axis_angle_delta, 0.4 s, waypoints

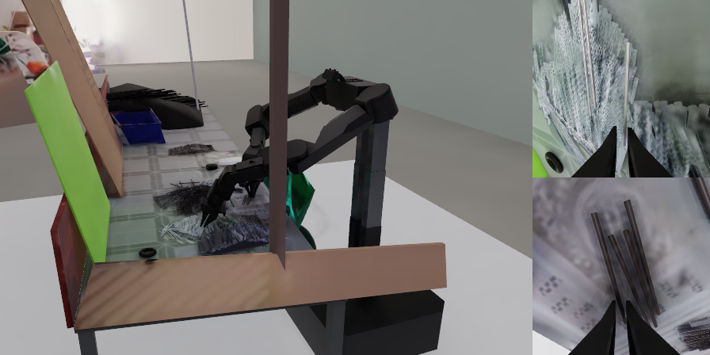R 392 -132 13, 0 0 -100, 72 -70 0, 10. L 661 84 15, 47 -12 -88, -85 20 -48, 10. Camera 995 1683 795, -33 -88 -34, -94 35 0

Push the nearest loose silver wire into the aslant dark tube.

right position: 0.0 0.0 -0.3; rotation: -0.59 0.71 0.38 0.1; gripper: 1.0
left position: 0.0 0.0 -0.3; rotation: -0.99 -0.13 0.03 0.5; gripper: 1.0
